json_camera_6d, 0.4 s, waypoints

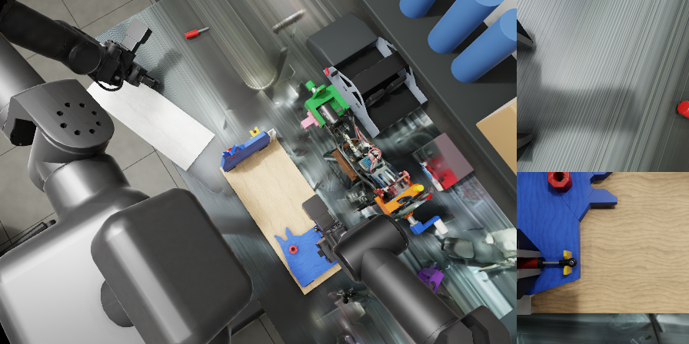R 182 186 965, -3 15 99, 82 -56 11, 11. L -338 -285 1094, 17 -7 98, 82 56 -10, 81. Camera 1026, 0 -19 -98
{"right": {"position": [0.182, 0.186, 0.965], "rotation": [-0.566, -0.817, 0.108, 0.824, -0.557, 0.105], "gripper": 0.011}, "left": {"position": [-0.338, -0.285, 1.094], "rotation": [0.549, -0.823, -0.149, 0.819, 0.565, -0.099], "gripper": 0.081}}

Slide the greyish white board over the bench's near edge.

{"right": {"position": [0.183, 0.186, 0.965], "rotation": [-0.566, -0.818, 0.107, 0.824, -0.557, 0.104], "gripper": 0.000}, "left": {"position": [-0.338, -0.285, 1.093], "rotation": [0.543, -0.825, -0.154, 0.822, 0.560, -0.102], "gripper": 0.080}}
